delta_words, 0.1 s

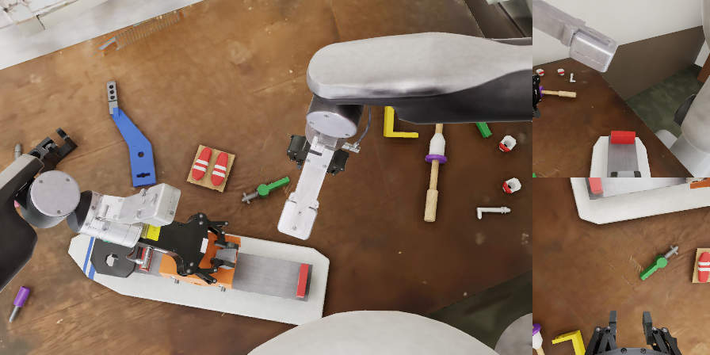R 72 827 262, -5 100 -2, -94 -4 33, 31. L -58 812 121, 85 50 -20, -17 -10 -98, 20. Camera 979, 0 96 28, 100 0 0

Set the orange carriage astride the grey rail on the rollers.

R right 0 open 1 L right 2 down 4 away 5 tipnear 3 close 20
